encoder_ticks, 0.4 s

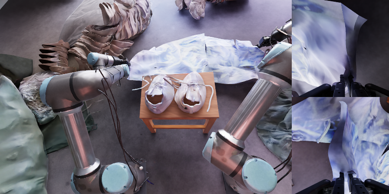R joints 49 -27 49 -95 -58 -50, 766 -562 164, 15 56 -81, -13 83 55, 10. L joints 94 -40 89 -162 -121 -4, 760 318 162, 36 -48 -80, 6 87 -50, 9. Camera 2 3 1145, 43 17 -89, -1 -98 -19
2610,1739,2602,971,1384,1483,10,3116,1594,3062,208,676,1999,9

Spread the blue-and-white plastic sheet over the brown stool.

2623,1604,2656,1022,1402,1515,0,3145,1466,3022,396,658,2035,0
